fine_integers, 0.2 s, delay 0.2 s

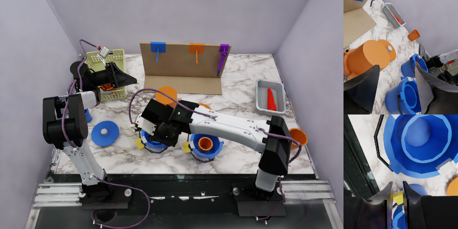R 166 57 147, 10 33 -94, 97 -22 2, 15. L 412 199 223, 29 -96 2, -65 -18 74, 57. Camera -109 44 852, 49 -1 -87, -1 -100 0
16649,5749,14671,-22742,-18196,-4213,1516,41179,19879,22284,15720,-3527,8129,5698

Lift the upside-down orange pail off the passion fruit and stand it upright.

14726,1261,17545,-23002,-15638,-6228,1395,41777,18344,19204,15892,-5988,8488,5606
